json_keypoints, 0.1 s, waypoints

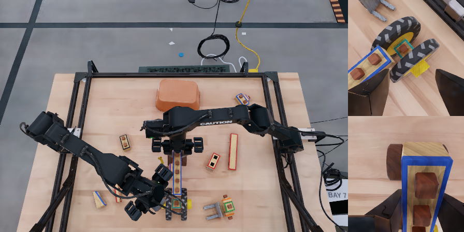R -62 -5 122, -26 1 -97, -1 -100 -1, 31. L -220 52 180, -17 -43 -88, -76 63 -16, 45. Camera -298 -4 1021, 41 1 -91, 0 -100 -1
{"right": {"points": [-31.4, -5.9, 237.9, -61.9, 21.1, 122.1, -62.2, -30.2, 121.6]}, "left": {"points": [-199.5, 104.0, 285.8, -244.8, 72.7, 174.3, -195.3, 31.4, 184.9]}}

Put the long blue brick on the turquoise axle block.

{"right": {"points": [-47.3, -6.0, 236.0, -77.9, 6.0, 120.2, -78.0, -14.0, 119.9]}, "left": {"points": [-199.7, 103.8, 286.3, -245.2, 72.6, 174.9, -195.7, 31.6, 185.1]}}
